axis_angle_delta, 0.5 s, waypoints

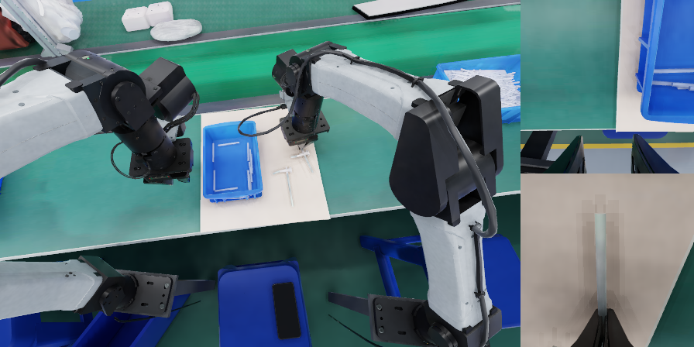R 379 -57 24, -3 -1 -100, 36 -93 0, 3. L 223 202 123, -3 2 -100, 21 -98 -2, 32. Camera 49 -4 556, 41 8 -91, 9 -100 -5

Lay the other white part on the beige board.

right position: 0.2 0.5 -0.9; rotation: 0.62 -0.72 -0.32 1.0; gripper: 0.0
left position: -0.9 1.9 1.0; rotation: -0.24 -0.36 -0.90 1.6; gripper: 3.2
